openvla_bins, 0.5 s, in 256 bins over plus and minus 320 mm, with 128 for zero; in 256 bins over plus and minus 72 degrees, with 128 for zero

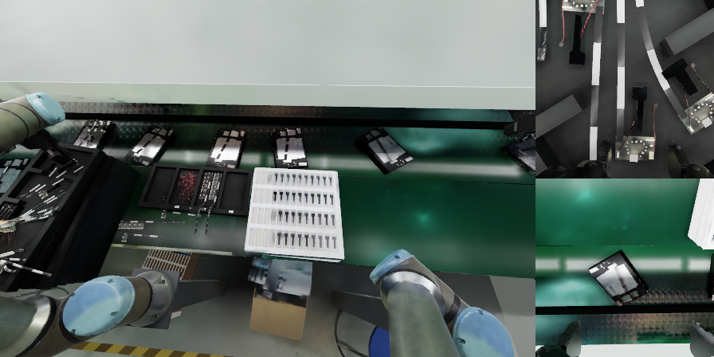R 508 -90 403, 7 -2 100, -100 -6 7, 88. L -733 -72 768, -1 44 90, -72 -62 30, 49. Camera 886, -4 -44 -90

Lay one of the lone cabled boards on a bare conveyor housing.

128 128 128 128 128 128 255 128 129 130 128 128 128 145
